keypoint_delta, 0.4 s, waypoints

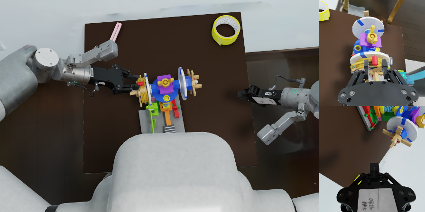R 241 1098 357, -71 64 28, -60 -76 24, 0. L -74 1063 385, 87 48 1, 15 -25 -96, 24. Camera 1291, 0 96 28, 100 0 0

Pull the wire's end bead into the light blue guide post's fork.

R501500501499499499499499499 L510506500499501504501499496
